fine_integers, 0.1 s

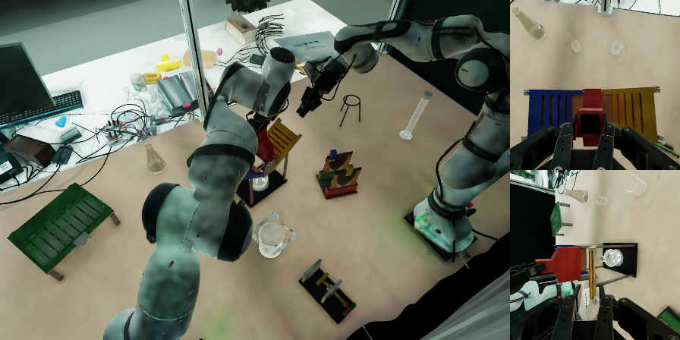R 531 -230 292, -14 81 -57, 10 -56 -82, 29. L 498 -23 335, 23 4 -97, 18 -98 0, 37. Camera -189 381 1154, 52 -29 -80, -49 -87 0
53105,-23014,29182,-21746,-1943,928,2934,49811,-2300,33462,-30883,-2769,-3579,3691

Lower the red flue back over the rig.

53099,-23013,29170,-21760,-1937,935,2966,49192,-1731,32416,-30740,-2989,-3930,2
